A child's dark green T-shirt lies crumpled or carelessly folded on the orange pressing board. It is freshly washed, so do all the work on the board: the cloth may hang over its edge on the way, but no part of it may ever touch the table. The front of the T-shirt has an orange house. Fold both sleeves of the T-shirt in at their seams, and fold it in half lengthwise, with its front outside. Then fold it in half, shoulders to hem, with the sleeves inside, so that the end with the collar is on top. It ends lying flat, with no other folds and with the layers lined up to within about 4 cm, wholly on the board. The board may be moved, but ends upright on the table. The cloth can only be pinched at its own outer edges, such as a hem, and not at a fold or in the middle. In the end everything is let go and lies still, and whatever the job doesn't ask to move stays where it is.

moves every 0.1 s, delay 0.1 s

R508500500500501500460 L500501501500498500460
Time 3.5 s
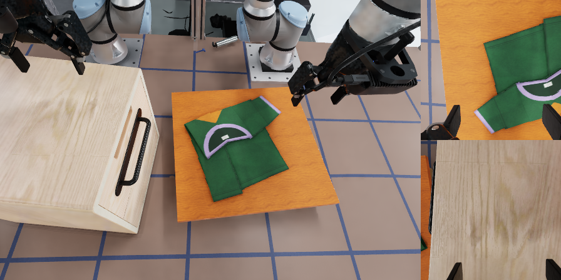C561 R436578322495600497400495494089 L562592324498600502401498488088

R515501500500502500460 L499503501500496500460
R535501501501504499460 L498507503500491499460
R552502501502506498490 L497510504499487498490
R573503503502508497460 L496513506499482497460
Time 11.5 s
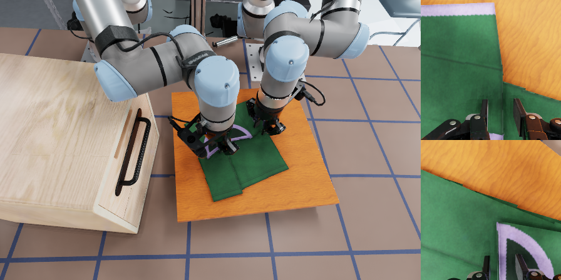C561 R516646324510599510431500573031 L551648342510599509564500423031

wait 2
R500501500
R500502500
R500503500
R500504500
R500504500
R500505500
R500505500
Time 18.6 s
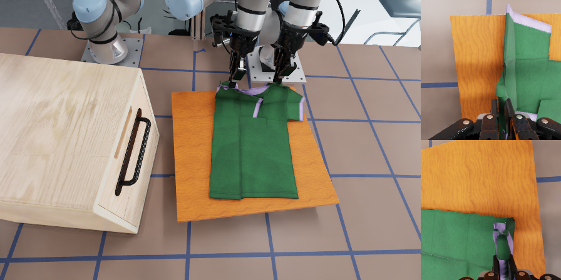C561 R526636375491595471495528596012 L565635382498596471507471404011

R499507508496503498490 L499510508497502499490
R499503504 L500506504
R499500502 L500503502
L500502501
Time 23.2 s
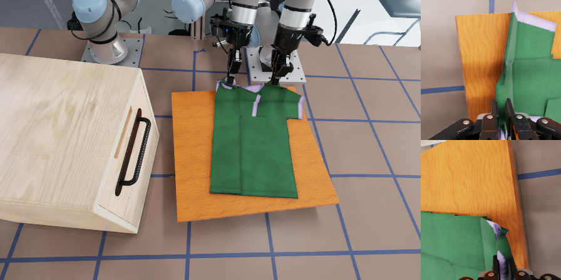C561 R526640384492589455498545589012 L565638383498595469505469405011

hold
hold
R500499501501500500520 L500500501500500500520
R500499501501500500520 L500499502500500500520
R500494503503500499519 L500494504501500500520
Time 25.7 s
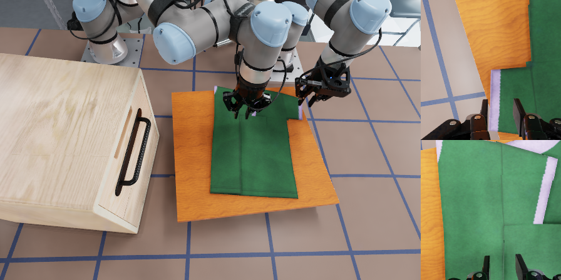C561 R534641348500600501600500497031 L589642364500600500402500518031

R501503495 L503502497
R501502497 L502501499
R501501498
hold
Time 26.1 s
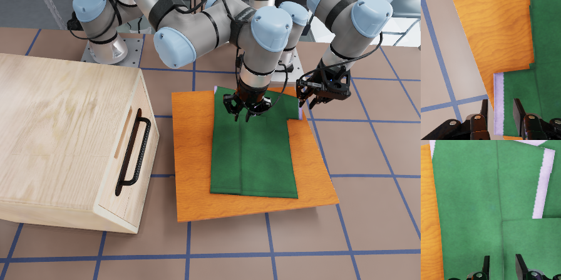C561 R534642347500600501600500496031 L590642363500600500402500520031

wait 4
R498506502 L500506502
R497513503 L501512503
R496517504 L501517505
R495520504499500501500 L501520506
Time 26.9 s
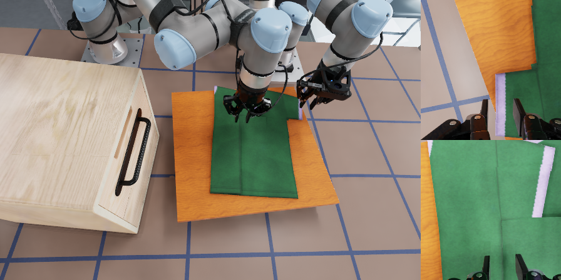C561 R534643347500600500600500496031 L590644363500600500402500520031

R496517503 L500517505
R497515503 L500514504
R499510502 L500510502
R499507502 L499507502
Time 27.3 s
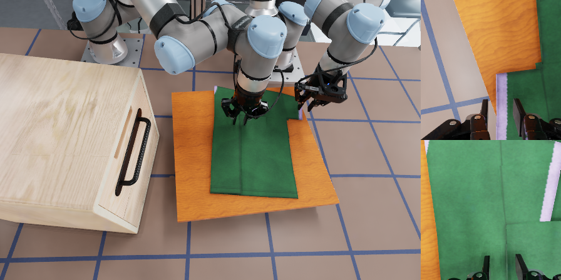C561 R533647347500600499600500496031 L590647364500600500402500520031

R500504502 L499504501
R500502502 L499503501
R500501502 L499502501
L499502501
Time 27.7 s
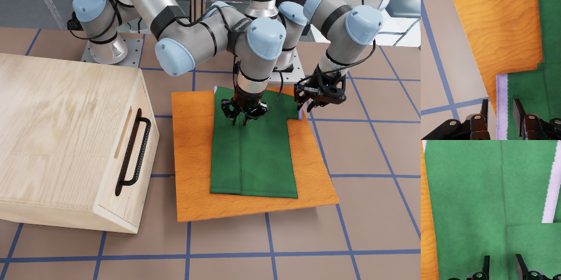C561 R533648347500600499600500496031 L590648364500600500402500520031

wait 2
R499501500 L500501501
R499502500 L500502500
R500503500 L500502500
R500503499 L500503500
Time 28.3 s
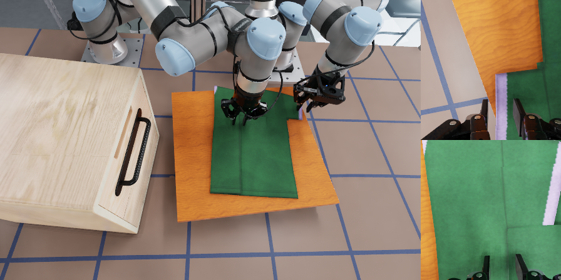C561 R533648348499600499600500496031 L590649364500600500402500520031

R500504499 L500503500
R500504499 L500504500
R500504499 L500504500
R500504499 L500504500
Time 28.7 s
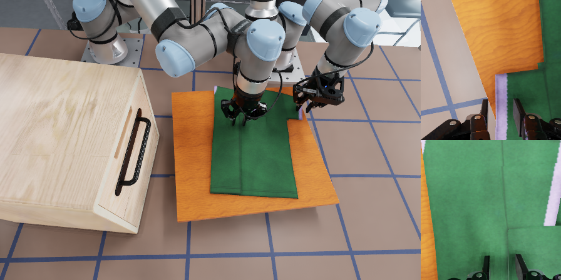C561 R533649348500600499600500496031 L590650365500600500402500520031

R500504499 L500504500
R500504499 L501504499
R500504499 L501504499
R500505499 L501504499
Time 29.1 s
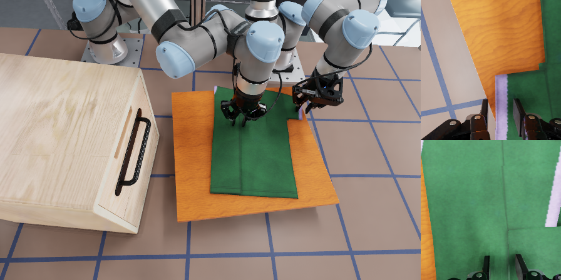C561 R533650348500600499600500496031 L590651365500600500402500520031

R500505499 L500503500
R500500500 L500500500
hold
hold
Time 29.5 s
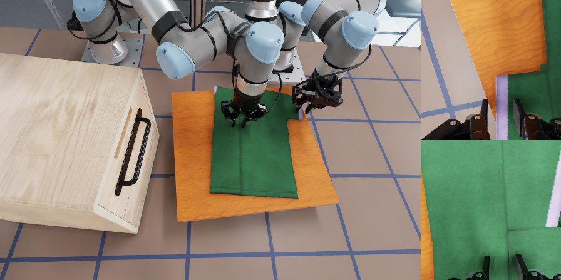C561 R533650347500600499600500496031 L590651364500600500402500520031

R499498500 L500498501
R500497500 L500497501
R500496500 L500496501
R500495500 L500496500
R500495500 L500497499
R500495500 L501496499
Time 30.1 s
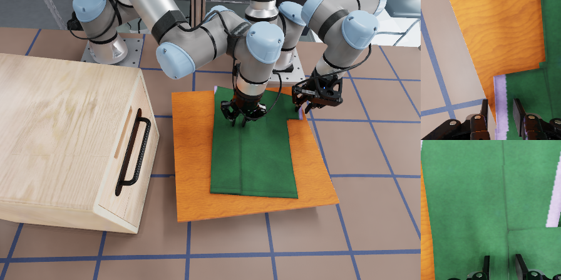C561 R533650348499600500600501496031 L590651365500600500402500520031

R501494499 L501496499
R501495499 L501496499
R501496499 L501497499
R501497499 L501497498
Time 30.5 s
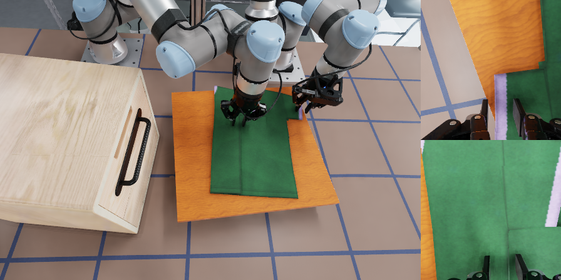C561 R533650348499600500600501496031 L590650365500600500402500520031

R500498499 L501497498
R500498499 L501498498
hold
hold
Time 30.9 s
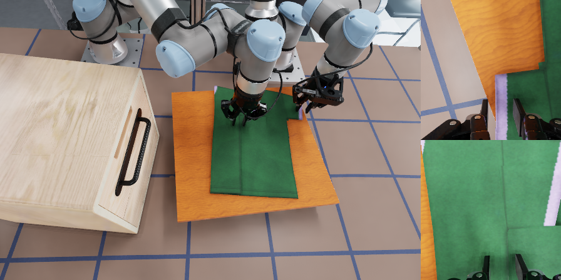C561 R533649347500600499600500496031 L590650364500600500402500520031

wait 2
L500501501
L500502501
L500503501
L500504501
L499505501
L499506501
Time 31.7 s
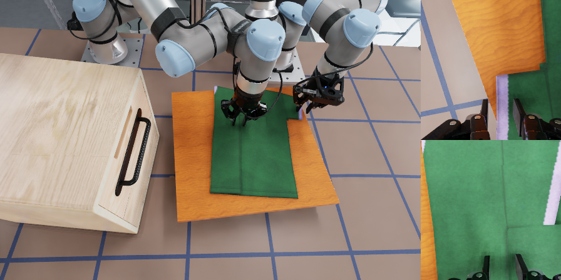C561 R533649347500600499600500496031 L590650364500600500402500520031

L499506501
L499506501
L499505501
L499505500
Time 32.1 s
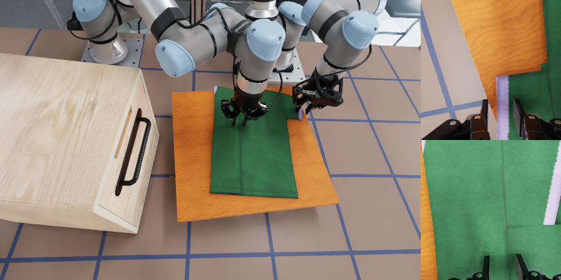C561 R533649347500600499600500496031 L590651364500600499402500520031

L500500500
hold
L500499501
L499498501
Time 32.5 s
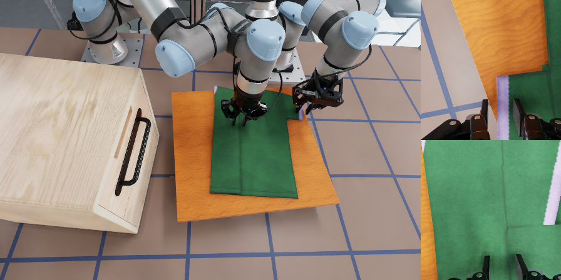C561 R533649347500600499600500496031 L591651364500600499402500520031

L500497500
L500498500
L500497500
L500497500
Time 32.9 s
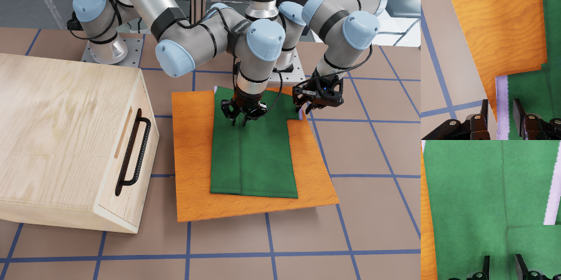C561 R533649347500600499600500496031 L591651364500600500402500520031

L500497500
L500498500
hold
hold
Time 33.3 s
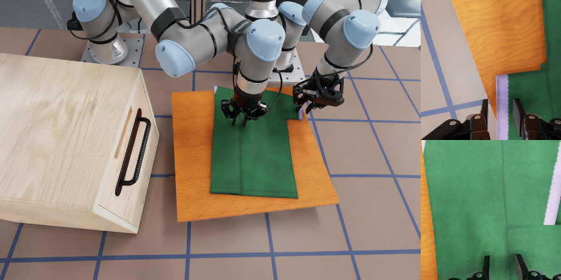C561 R533649347500600499600500496031 L591650364500600500402500520031

hold
R500500500500500500469 L500500500499500500469
R500501500500500500469 L500500500499500500469
R500501500500500500469 L500500500499500500469
R500501500
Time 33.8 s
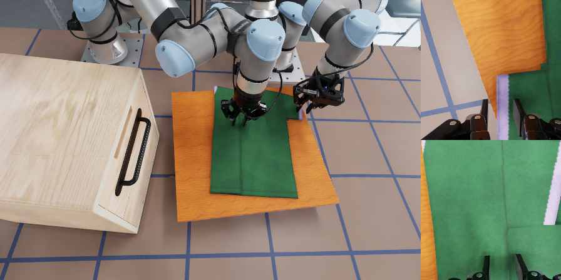C561 R533649347500600499600500496016 L591650364500600499402500520020

R500500500500500500484 L499501500500500500480
R500500500500500500489 L499501500500500500489
R500500500500500500489 L500501500500500500489
R500500500500500500489 L500501500501500500489
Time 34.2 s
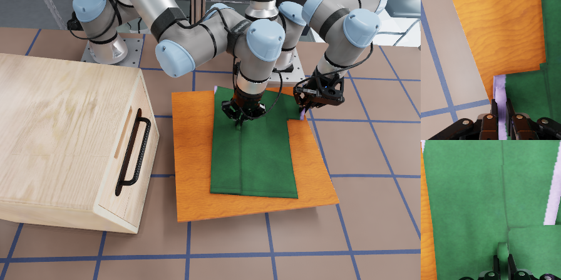C561 R533649347500600499600500496011 L591650364500600499402500520011

R500496500 L499496500
R499491501 L498492500503500500490
R497480501 L496481500505499499490
R495469501 L495471500507498499490
R490456500 L490461500509497497490
R486448500 L486453500509496496490
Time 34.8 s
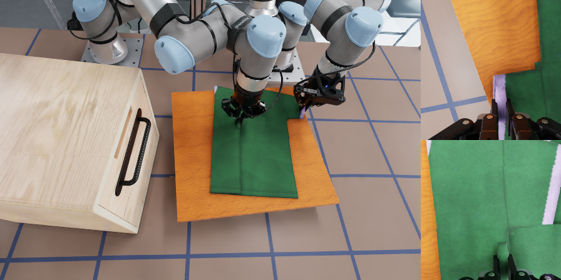C561 R532645348499600500600501496012 L589646364500600504402500519011

R479444500501500499490 L479451501509495492490
R473443501 L473451501508494490490
R465448502500500496490 L465458502506493485490
R458452502500500494490 L459465502504493481490
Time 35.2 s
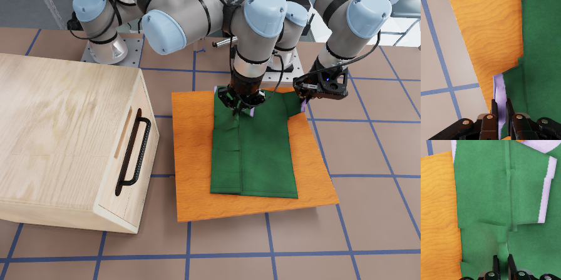C561 R527632348500600500600500496012 L584635364507599511401505515011

R450464503500500490490 L455480502502493477490
R444474504499500486490 L453492502500494473490
R443490503499500481490 L456506502499494473490
R445503503498500477490 L460515502498495474490
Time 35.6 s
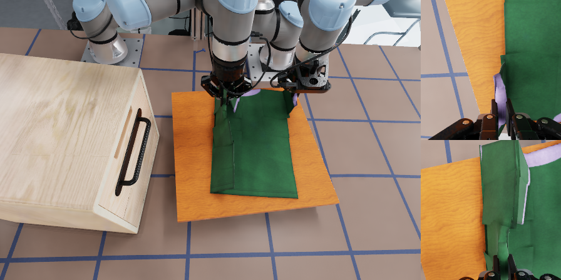C561 R515624348509600500600491495012 L573631365525596515403524509011

R452518503498500476490 L468520501498495479490
R458528503498500476490 L475522500498496484490
R467532502498500480490 L483518500498497490490
R474533502499500484490 L489514499498498494490
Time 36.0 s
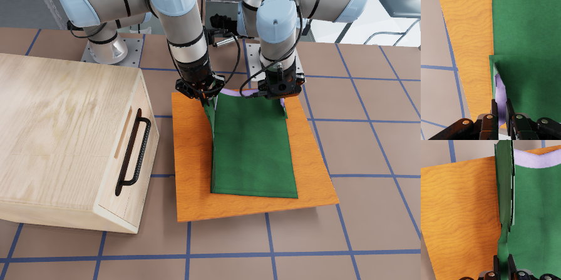C561 R504629349528596499596472495012 L566636366540590515408540505011

R481527502499500489490 L494509499499499497490
R486522501499500493490 L497506500
R491514501499500496490 L499503500
R495508500
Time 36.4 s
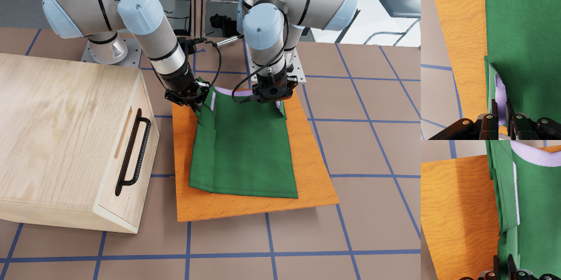C561 R499636349536593499593464496012 L564638365542590514409542504011

R498503500
hold
hold
hold
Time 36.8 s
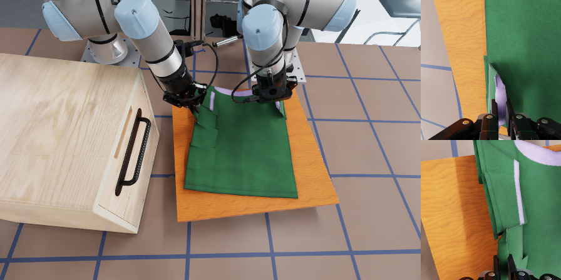C561 R499637349537593498593463496012 L564638365542590514409542504011

hold
hold
hold
hold
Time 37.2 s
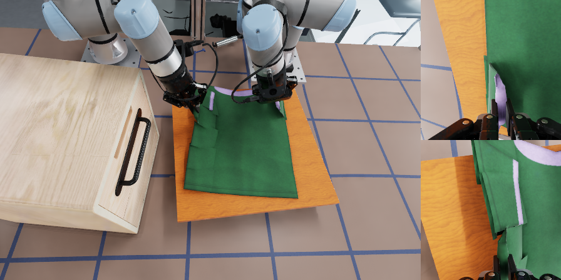C561 R499637349537593498593463496012 L564638365542589514409542504011

hold
hold
R500500500500500500520 L499500500500500500520
R499499500500500500520 L498499500500500500520
R499493500500500503520 L496494500499500502520
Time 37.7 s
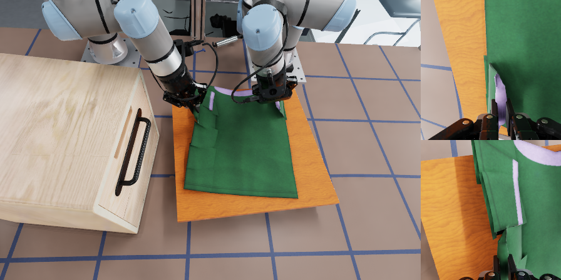C561 R499636349537593498593463496012 L564638365542589515409542504011

R498487500501500505520 L493489500498500504520
R502473503501500512511 L486482498496500510515
R506460505501500518500 L480477496494500515500
R509445510501500524500 L468479492492500522500
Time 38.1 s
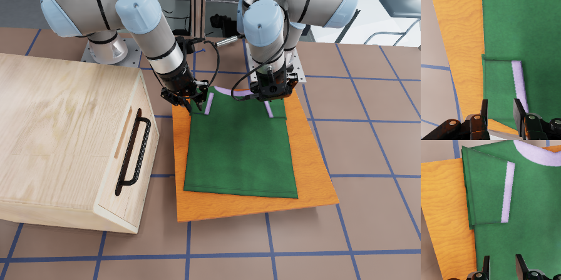C561 R499633349532595499595468496031 L562635366538592513407538503031

R511433515501500528500 L457482488490500528500
R501422519501500527500 L444491483490501530500
R492415523501500525500 L434498480490501530500
R473410524501500518500 L427505479492501524500
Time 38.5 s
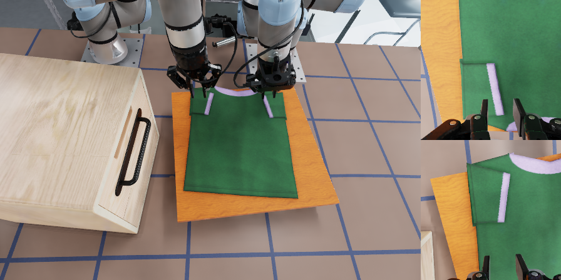C561 R500619352513599499599487496031 L553632363520598507402520502031

R458406524501500511500 L423508477494501519500
R446408523500500506500 L421509477496502512500
R438412522 L420509476497502507500
R432427519 L420510477498502504500
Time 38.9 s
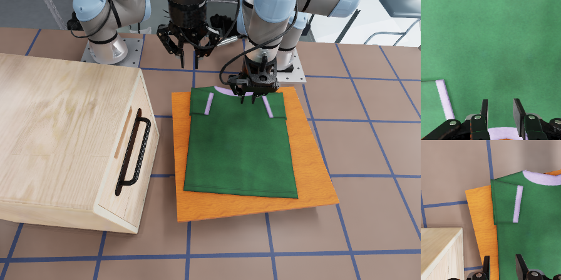C561 R490594358501600500600499496031 L533634357502600501400502502031

R429440516 L419510477
R426459512 L420514478
R424474509 L421517478
R423486506 L427520480
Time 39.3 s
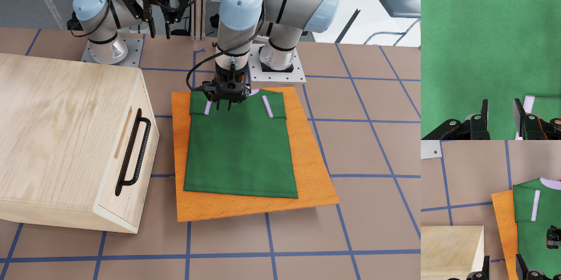C561 R473580361501600500600499496031 L515637352500600500400500503031

R422494505 L433522481500501500500
R422498504 L446520485
R421500504 L458517488
R426501504 L472512492
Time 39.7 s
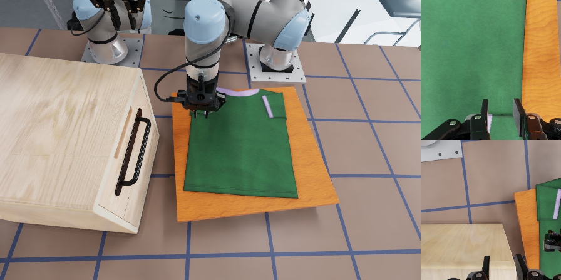C561 R454579362501600499600499496031 L500642347500600500400500504031

R432501504 L483507495
R445501503 L491504497
R457501503 L495502498
R472501502 L498501499
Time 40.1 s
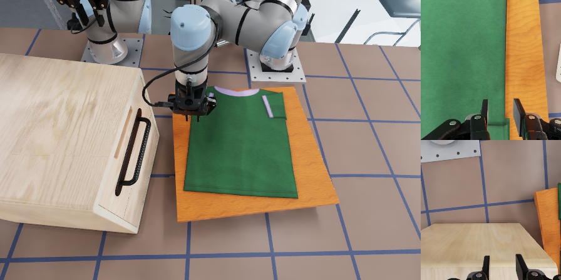C561 R439579362501600499600499495031 L496643346500600500400500504031

R483501502
R491501501
R496501501
R498501501
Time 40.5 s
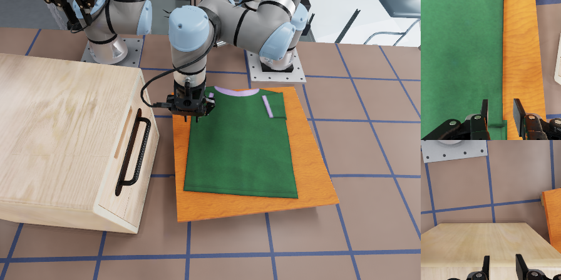C561 R435579362501600499600499496031 L495644346500600500400500504031

hold
hold
hold
hold
hold
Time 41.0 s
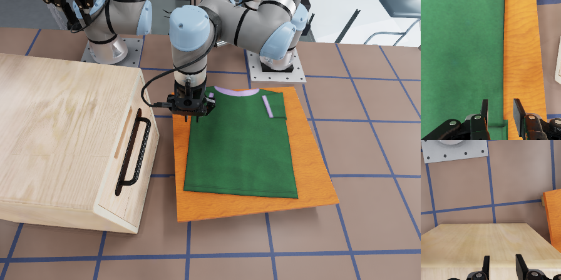C561 R434579363501600500600499496031 L496643346500600500400500504031

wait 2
L500506500
L500512500
L500517500
L500520500
L500518500
L500515500
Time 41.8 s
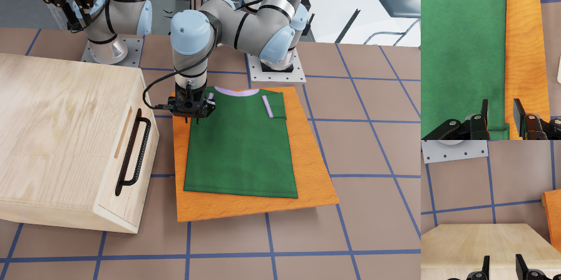C561 R435579363501600500600499496031 L496647346500600500400500504031

L500510500
L500507500
L500504500
L500503500
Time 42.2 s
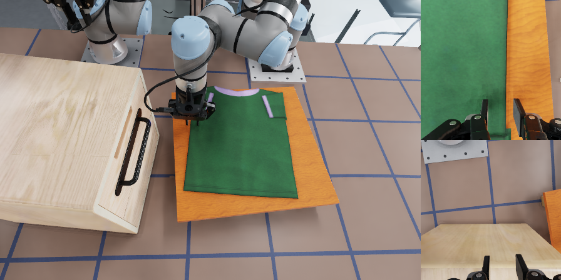C561 R435579363501600500600499495031 L496649346500600500400500504031

L500502500
L500502500
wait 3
L500501500500500500469
L500501500500500500469
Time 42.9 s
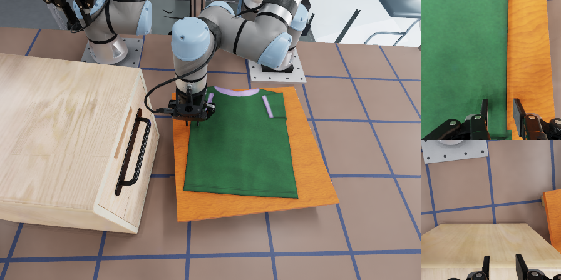C561 R435579363501600500600499495031 L496650346500600500400500504031

L500500500500500500469
hold
L500500500500500500480
L500500500500500500488
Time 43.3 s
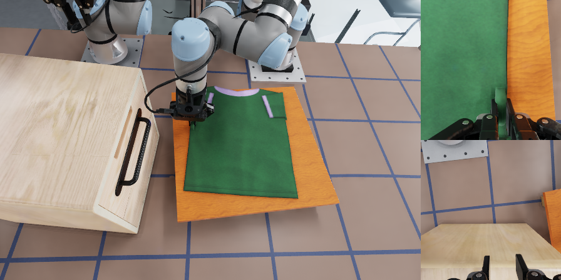C561 R435579363501600500600499495031 L496650346500600500400500504012

L500500500500500500488
L500500500500500500489
L501496500501501501490
L503492500501501502490
L508481499501501505490
L513471499500500507490
L521458498500500509490
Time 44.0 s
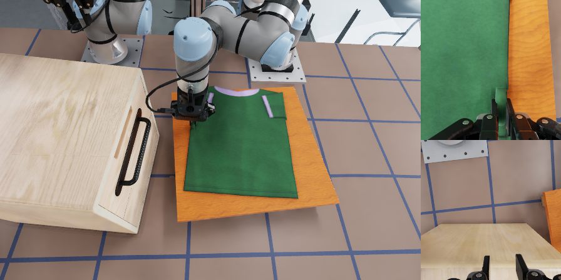C561 R435579363501600500600499495031 L497647346498600501400498505012

L528449499501500510490
L535439498501500510490
L541432498501500510490
L547426498500500508490
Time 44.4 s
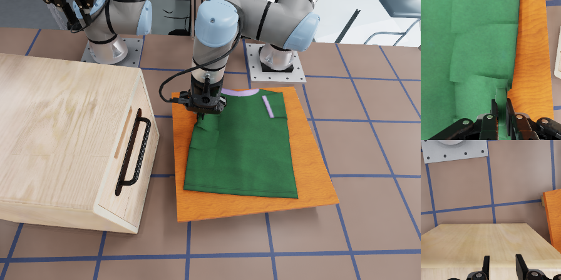C561 R435579363501600500600499495031 L504635346490600502401490505011

L551421497500500507490
L557420497500500505490
L562420497500500503490
L569430497500500504490
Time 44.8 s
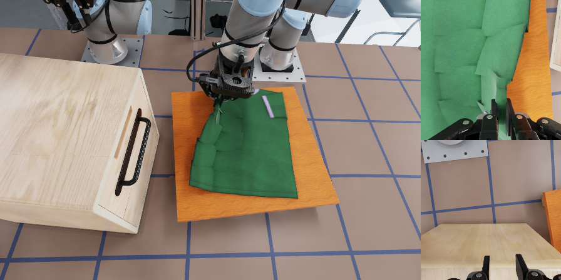C561 R435579363501600500600499495031 L517617345485599502401485505012

L575440496500500505490
L579463496500500509490
L581483496500500513490
L577512497500500518490
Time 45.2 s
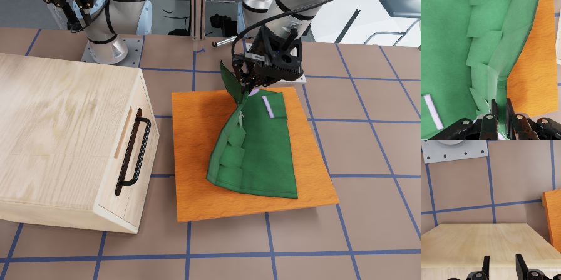C561 R435579363501600500600499495031 L532605344481598502402481505012

L572535498500500522490
L562556498501500526490
L555569498501499528490
L551574498501499530490
